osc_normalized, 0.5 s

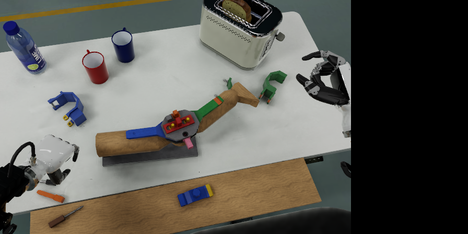R 417 -287 378, 37 81 45, 79 -53 32, 32, tips -59 123 176, -65 178 194, -64 126 142, -82 132 131, -102 138 120. L 395 260 104, -7 -21 -98, 87 -49 4, 23, tips 20 125 183, 21 186 193, 28 136 142, 50 141 136, 71 145 129. Camera 98 30 867, 46 -8 -89, -17 -99 0

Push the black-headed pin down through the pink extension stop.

[0.000, 0.000, 0.000, 0.000, 0.000, 0.000, 0.20, 0.000, 0.000, 0.000, 0.000, 0.000, 0.000, 0.000, 0.000, 0.000, 0.000, 0.000, 0.000, 0.000, 0.000, 0.000, -0.004, 0.378, -0.161, -0.036, 0.056, 0.251, 0.50, 0.000, 0.000, 0.000, 0.000, 0.000, 0.000, 0.000, 0.000, 0.000, 0.000, 0.000, 0.000, 0.000, 0.000, 0.000]
